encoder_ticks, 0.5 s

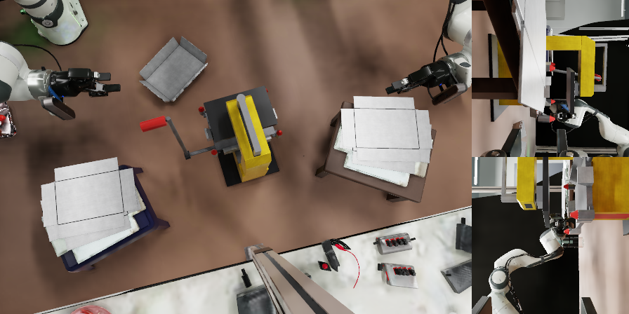R joints -6 5 -1 -156 94 92 -72, 395 -302 232, 19 98 0, -1 0 -100, 70. L joints 19 46 11 -99 -76 72 57, 580 532 171, 10 -100 0, 1 0 100, 31. Camera 872 -43 1078, -20 5 -98, 23 97 0
1975,2105,2038,279,3122,3090,1230,70,2265,2567,2172,925,1181,2862,2697,31

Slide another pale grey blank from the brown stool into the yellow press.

1975,2105,2038,279,3122,3090,1230,70,2270,2620,2155,1022,1160,2869,2651,31
